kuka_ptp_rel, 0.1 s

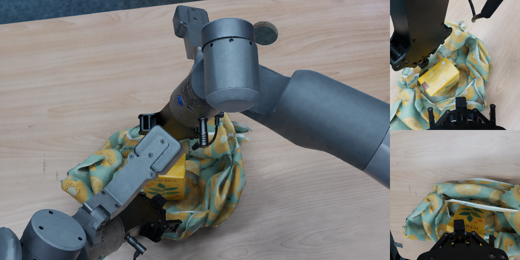R joints 53 5 -63 -67 133 32 -69, 461 108 124, 12 33 -94, -4 -94 -34, 0. L joints 9 21 11 -119 23 54 -57, 366 121 118, 42 -45 -78, -74 -67 0, 0. Camera 113 99 941, 40 -5 -92, -12 -99 0

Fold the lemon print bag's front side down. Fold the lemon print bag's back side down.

R: PTP_REL {A1 -0.77, A2 -0.16, A3 -0.62, A4 1.00, A5 -1.24, A6 -0.09, A7 1.65}
L: PTP_REL {A1 0.85, A2 -0.88, A3 0.15, A4 2.18, A5 0.00, A6 -2.50, A7 1.48}
